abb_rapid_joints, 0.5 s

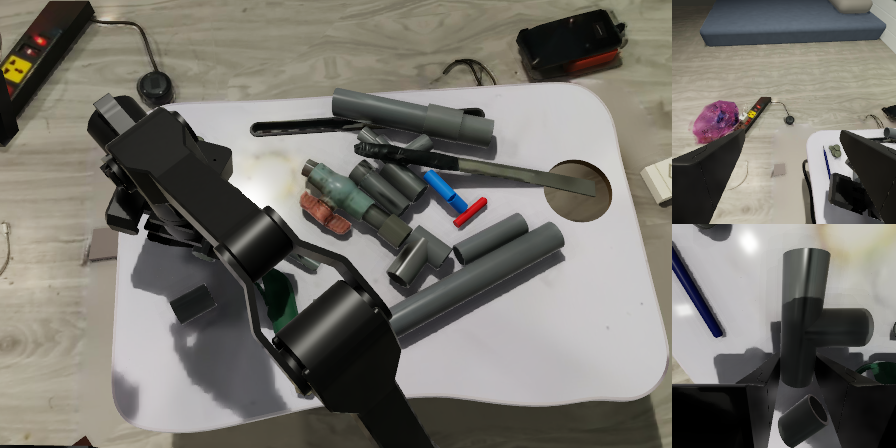R joints 42 125 95 -61 0 58, 301 43 20, -2 -3 -100, -27 -96 3, 26. L joints 1 70 75 -43 0 -1, 357 235 302, 79 1 -61, 2 -100 1, 86. Camera 28 -117 840, 34 0 -94, 1 -100 0
T_ROB_R: MoveAbsJ [42.3,125.2,94.6,-61.1,0.3,57.9], vmax, fine, tool0;
T_ROB_R: g_MoveTo 25.8;
T_ROB_L: MoveAbsJ [1.0,69.6,74.7,-42.6,0.1,-0.8], vmax, fine, tool0;
T_ROB_L: g_MoveTo 86.0;

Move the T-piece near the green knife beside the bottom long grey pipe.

T_ROB_R: MoveAbsJ [40.0,117.3,95.1,-69.5,0.4,55.6], vmax, fine, tool0;
T_ROB_R: g_MoveTo 0.0;
